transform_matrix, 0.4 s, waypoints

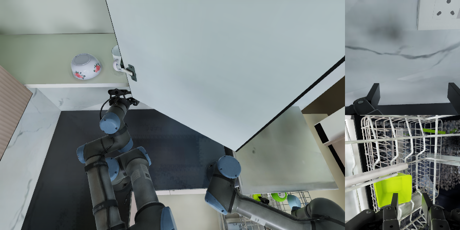R -133 -640 -269, 67 -6 -74, 74 -2 67, 33. L 374 221 317, 86 -2 -52, -3 -100 0, 88. Camera -196 -12 1069, 50 -1 -86, -3 -100 0
right matrix: 0.055 0.740 0.670 -0.133 0.998 -0.020 -0.059 -0.640 -0.030 0.672 -0.740 -0.269; gripper: 0.033
left matrix: 0.517 -0.029 0.855 0.374 -0.017 -1.000 -0.024 0.221 0.856 -0.003 -0.518 0.317; gripper: 0.088

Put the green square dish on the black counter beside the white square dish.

right matrix: 0.054 0.765 0.642 -0.090 0.997 -0.005 -0.077 -0.645 -0.056 0.644 -0.763 -0.317; gripper: 0.034
